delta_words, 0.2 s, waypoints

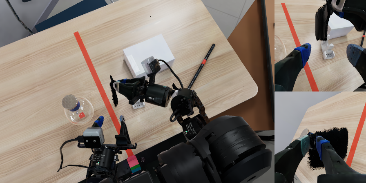R -59 667 231, -92 22 32, 38 71 59, 9. L -73 688 135, 12 28 95, 96 -29 -4, 56. Camera 872, 0 95 30, 100 0 0

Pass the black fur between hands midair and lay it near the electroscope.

R up 1 tipright 1 close 9 L right 5 down 20 away 45 tipaway 0
